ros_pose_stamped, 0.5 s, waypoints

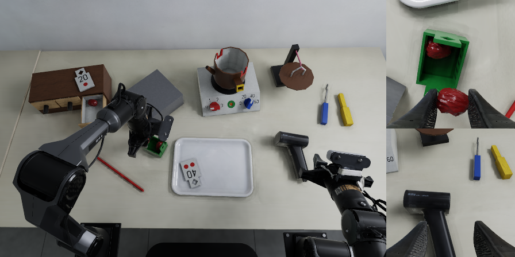R 225 -325 177, 78 -7 -62, -10 -100 0, 45. L 301 188 85, -4 1 -100, -98 21 4, 31. Camera 0 -1 855, 41 5 -91, 5 -100 -3
right_pose: {position: {x: 0.2246, y: -0.3248, z: 0.1765}, orientation: {x: 0.898, y: -0.045, z: 0.437, w: 0.019}}
right_gripper: {position: 0.0452}
left_pose: {position: {x: 0.3010, y: 0.1879, z: 0.0853}, orientation: {x: 0.630, y: -0.776, z: -0.018, w: 0.011}}
left_gripper: {position: 0.0309}

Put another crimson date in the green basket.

right_pose: {position: {x: 0.2246, y: -0.3246, z: 0.1765}, orientation: {x: 0.898, y: -0.046, z: 0.437, w: 0.019}}
right_gripper: {position: 0.0462}
left_pose: {position: {x: 0.3085, y: 0.1841, z: 0.0912}, orientation: {x: 0.623, y: -0.782, z: -0.003, w: 0.001}}
left_gripper: {position: 0.0267}
